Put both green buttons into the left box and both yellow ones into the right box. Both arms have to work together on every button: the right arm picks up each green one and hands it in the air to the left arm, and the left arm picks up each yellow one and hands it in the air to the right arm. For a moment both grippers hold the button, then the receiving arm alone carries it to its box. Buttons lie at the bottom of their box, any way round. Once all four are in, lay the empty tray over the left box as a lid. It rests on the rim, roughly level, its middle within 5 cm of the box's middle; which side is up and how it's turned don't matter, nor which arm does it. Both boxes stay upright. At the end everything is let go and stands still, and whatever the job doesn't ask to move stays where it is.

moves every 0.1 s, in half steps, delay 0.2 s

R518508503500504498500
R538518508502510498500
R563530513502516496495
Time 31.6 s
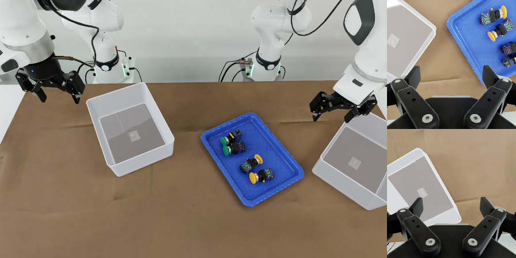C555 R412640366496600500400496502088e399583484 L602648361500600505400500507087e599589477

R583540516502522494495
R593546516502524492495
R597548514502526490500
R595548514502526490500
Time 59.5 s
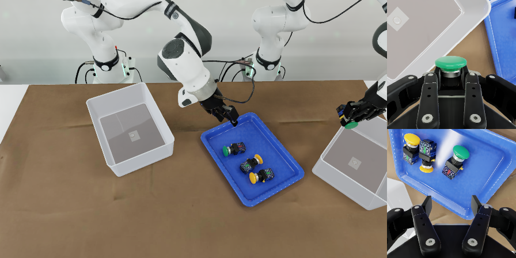C555 R535684383552585493438543566064e418595463 L637674377479598498403479490031e607585489

R489494487503514514500 L583506482503500484490
R487496485503514514500 L591508480503502482490
R489494485501512512500 L575508481503502484490
R489496483503512512495 L575522479503502484490
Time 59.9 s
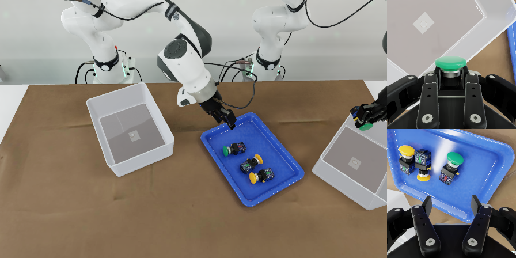C555 R534686382548587492443538573064e419595463 L649674376487599499401487489031e609586485

R489498483503512512495 L575536477501502482490
R489500481505514514500 L583550476501502480490
R493500484501510512500 L565544479501502484490
R495500482503512512500 L547560482500502492490
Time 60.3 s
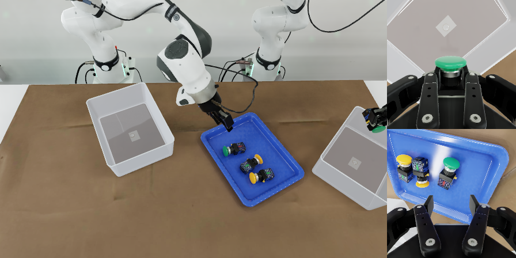C555 R532687381545589492448534578059e420595463 L660677375496600501401496489031e610588481

R495504482503512512500 L531572483
R493506478505514512500 L525588485
R497504478501510512500 L519576489
R497506476503512512500 L508584494
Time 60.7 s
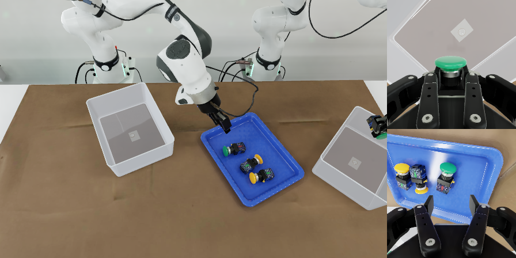C555 R531687380542590492452530582059e420595463 L665685373500600502401500490031e611590477

R497508476503514512500 L502588496
R497508476505514512500 L496588498494498502490
R499506478501510512500 L494570498494498504490
R497506476503512512500 L490562498494498504490
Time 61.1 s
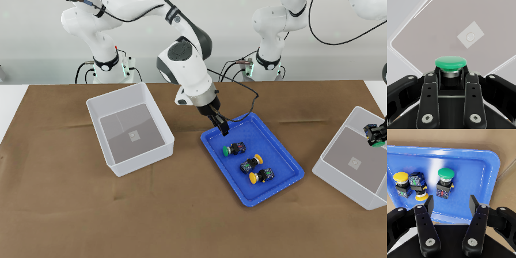C555 R529689379539592493457525587059e421596463 L668697373502600503400502490031e612593472

R497506476503512512500 L490552496494500506490
R495506476503514512500 L488550495494500506490
R497506476501510512500 L488544495494500506490
R497504478501508512500 L488542495494498506490
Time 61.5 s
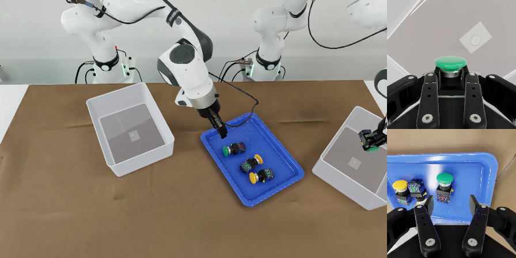C555 R528691377536593494463521591059e422597462 L669705373502600503401502490031e613595469

R499502480500508510500 L488536495494498506490
R499500480500506510500 L488532495494498506490
R497500480500506510500 L488530495494500506490
R497500480500506510500 L490530496494500506490
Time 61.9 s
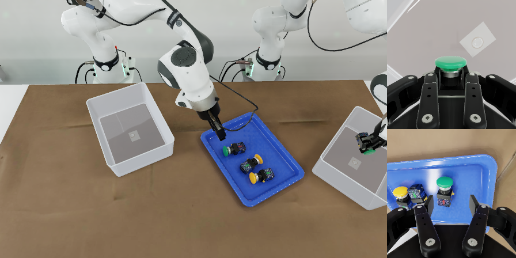C555 R528692376535594495468517593059e423598461 L669710373502600504401502490031e613596467

R497500480498506510500 L490530496494498504490
R499500482498504510500 L490526496494498504490
R501500484498502510500 L488520495494498506490
R501498484496500510500 L488516495494498506490
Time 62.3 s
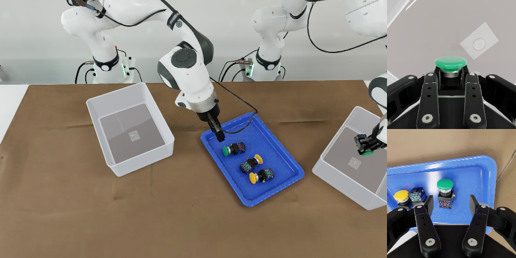C555 R527692376534594495471515594059e423599460 L669713373502600503400503491031e613597466

R501496484496500510500 L488512495494498506527
R501496484496498510500 L490510496494498506527
R503496486498498506500 L490510496494498506527
R502498490 L492510498496498504521
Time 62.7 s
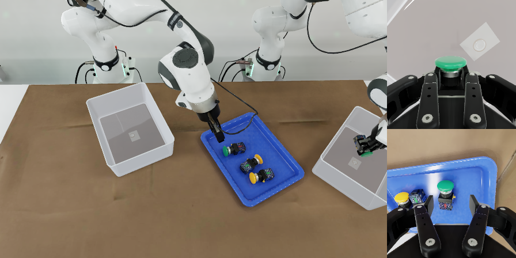C555 R527692375532595495471515594059e424599460 L668714373502600503400502490033e613597466

R500500494 L494508502496500502509
L496504502
L496500502
L496496502
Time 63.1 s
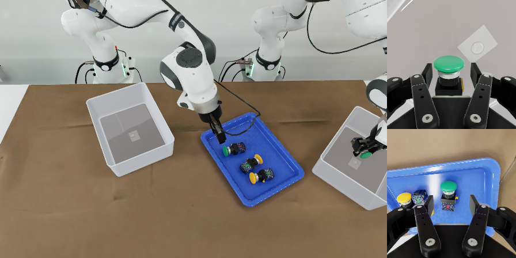C555 R527692373530595494470515594059e425600459 L668715372500600501401500490058e614597466

L498494502
L498494502
L498494502
L498494502
L498494502
L498496502
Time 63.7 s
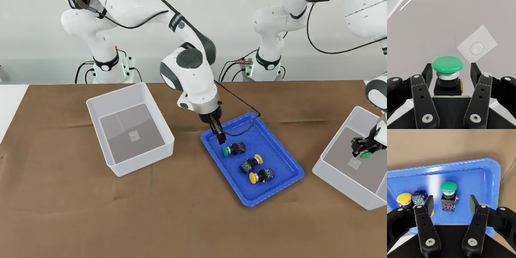C555 R527692373530595494470515594059e425600459 L667715372500600500401500490058e614597466

hold
hold
hold
hold
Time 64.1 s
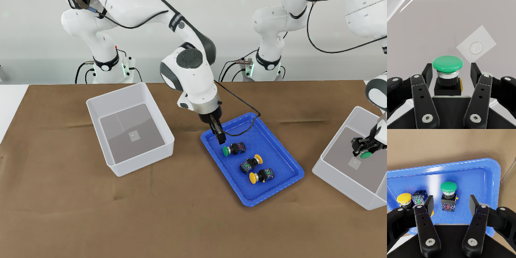C555 R527692373530595494470515594059e425600459 L667715372500600500401500490058e614597466

hold
hold
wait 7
R498502502
R498502502
